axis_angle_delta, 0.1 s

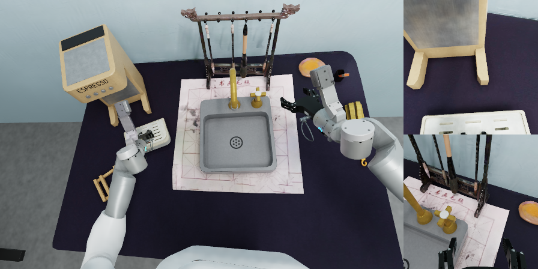R 530 -176 190, 76 33 -56, 41 -91 1, 72. L 446 385 44, 60 25 -76, 38 -92 -1, 24. Camera 156 -4 860, 33 17 -93, 7 -99 -16

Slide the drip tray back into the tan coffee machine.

right position: 0.0 0.0 0.0; gripper: 7.2
left position: -0.1 -0.1 0.1; rotation: -0.59 0.55 -0.58 0.2; gripper: 2.5
